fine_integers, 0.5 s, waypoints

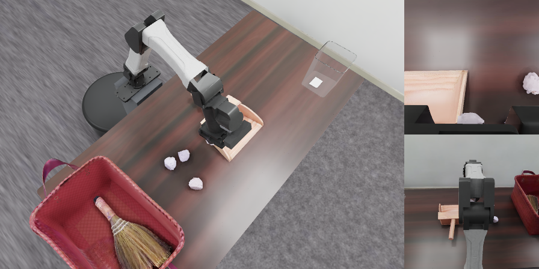R 421 -21 99, 32 -1 -95, -2 -100 0, 32. Camera 676 -361 959, -30 34 -89, 74 67 1
42123,-2055,9865,30971,-290,5062,3152

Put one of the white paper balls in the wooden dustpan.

42856,10781,9466,31179,-359,5031,2680
